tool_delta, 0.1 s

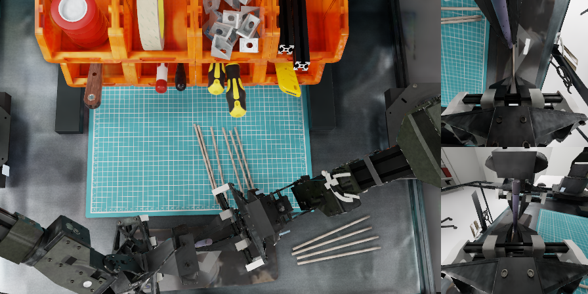R -1 727 -35, -89 18 -41, -42 0 91, 7. L -81 765 -60, 28 96 5, 21 -1 -98, 3. Camera 791, 5 98 19, 100 -5 0

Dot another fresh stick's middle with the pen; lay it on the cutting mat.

R500500500500500500493 L496497507502499500497
